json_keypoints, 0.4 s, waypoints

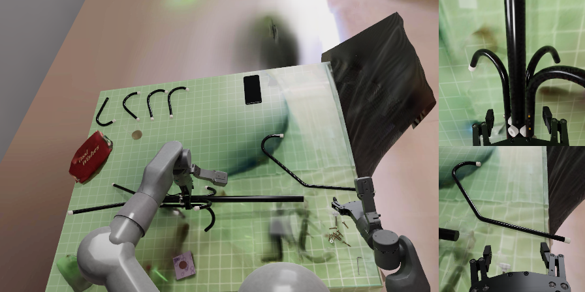R 465 -210 132, 81 14 -56, 17 -99 -1, 70. L 520 315 119, 0 7 -100, -100 1 0, 70. Camera -4 1 1206, 55 16 -82, 1 -98 -18
{"right": {"points": [367.2, -226.9, 199.8, 457.3, -165.0, 132.9, 472.4, -254.1, 131.7]}, "left": {"points": [520.2, 306.1, 238.2, 474.8, 315.7, 118.6, 565.2, 314.3, 118.4]}}

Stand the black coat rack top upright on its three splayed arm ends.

{"left": {"points": [520.0, 309.1, 217.9, 474.2, 320.5, 98.7, 564.6, 318.8, 98.1]}}
